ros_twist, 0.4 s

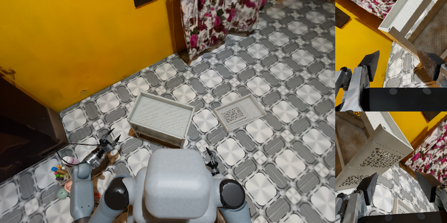R 224 -188 409, 91 34 -24, 39 -53 75, 65. L 342 371 407, 85 -50 -18, -45 -50 -74, 64. Camera 7 14 1444, 43 2 -90, 2 -100 -2

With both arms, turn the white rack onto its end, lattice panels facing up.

right_twist: {linear: {x: -0.004, y: 0.049, z: -0.016}, angular: {x: -0.18, y: -0.18, z: 0.09}}
right_gripper: {position: 0.059}
left_twist: {linear: {x: 0.008, y: -0.021, z: -0.017}, angular: {x: 0.13, y: -0.20, z: -0.14}}
left_gripper: {position: 0.063}
